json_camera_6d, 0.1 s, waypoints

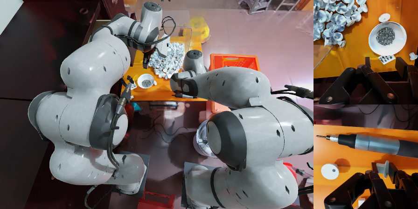R 193 -97 920, 7 37 92, -100 4 6, 28. L -63 -249 822, -14 35 93, -17 92 -37, 53. Camera 845, -7 -38 -92
{"right": {"position": [0.193, -0.097, 0.920], "rotation": [0.014, 0.927, -0.375, -0.997, 0.039, 0.061], "gripper": 0.028}, "left": {"position": [-0.063, -0.249, 0.822], "rotation": [0.976, 0.205, 0.071, -0.165, 0.916, -0.366], "gripper": 0.053}}

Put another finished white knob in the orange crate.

{"right": {"position": [0.194, -0.105, 0.897], "rotation": [0.013, 0.924, -0.383, -0.998, 0.038, 0.056], "gripper": 0.000}, "left": {"position": [-0.063, -0.249, 0.823], "rotation": [0.977, 0.200, 0.073, -0.161, 0.918, -0.363], "gripper": 0.052}}
